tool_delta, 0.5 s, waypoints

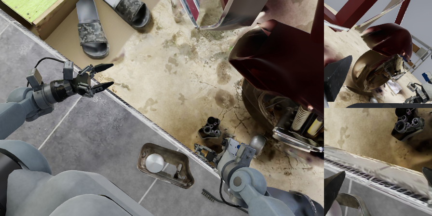R 154 1292 106, -28 88 39, 85 41 -32, 100. L -146 1077 316, 95 -14 28, 11 -66 -74, 101. Camera 1499, 0 98 19, 100 0 0

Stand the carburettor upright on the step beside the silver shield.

R551559626460518497501 L500500500500500500501
